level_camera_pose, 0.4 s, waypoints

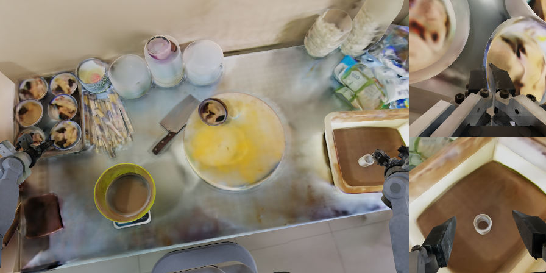R 645 1067 293, 37 77 53, 82 0 -57, 66. L -628 1231 400, 6 78 62, 82 -39 42, 6. Camera 1280, 0 95 32, 100 0 0
R661767323537577553582500443066 L343808350506578562582461542006

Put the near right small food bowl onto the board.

R661767323536577553583500444066 L343796350510577563579455542000
